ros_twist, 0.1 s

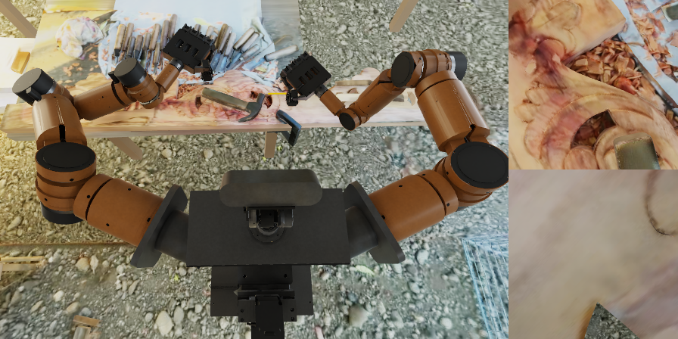R 544 -125 24, 10 11 -99, -99 -2 -11, 22, tips -97 -81 142, -85 -99 144, -61 -116 141, -37 -90 43, -19 -109 35. L 591 211 114, 4 -5 -100, 99 15 4, 23, tips -96 81 142, -86 102 145, -61 116 141, -37 90 42, -18 109 36. Camera -152 24 1037, 32 0 -95, -1 -100 -1

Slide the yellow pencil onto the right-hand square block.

right_twist: {linear: {x: 0.012, y: -0.003, z: -0.018}, angular: {x: 0.00, y: 0.00, z: 0.00}}
right_gripper: {position: 0.021}
right_thumb: {thumb_x: 0.000, thumb_y: 0.000, thumb_z: 0.000}
right_index: {index_x: 0.000, index_y: 0.000, index_z: 0.000}
right_middle: {middle_x: 0.000, middle_y: 0.000, middle_z: 0.000}
right_ring: {ring_x: 0.000, ring_y: 0.000, ring_z: 0.000}
right_little: {little_x: 0.000, little_y: 0.000, little_z: 0.000}
left_twist: {linear: {x: 0.000, y: 0.000, z: 0.000}, angular: {x: 0.00, y: 0.00, z: 0.00}}
left_gripper: {position: 0.022}
left_thumb: {thumb_x: 0.000, thumb_y: 0.000, thumb_z: 0.000}
left_index: {index_x: 0.000, index_y: 0.000, index_z: 0.000}
left_middle: {middle_x: 0.000, middle_y: 0.000, middle_z: 0.000}
left_ring: {ring_x: 0.000, ring_y: 0.000, ring_z: 0.000}
left_little: {little_x: 0.000, little_y: 0.000, little_z: 0.000}
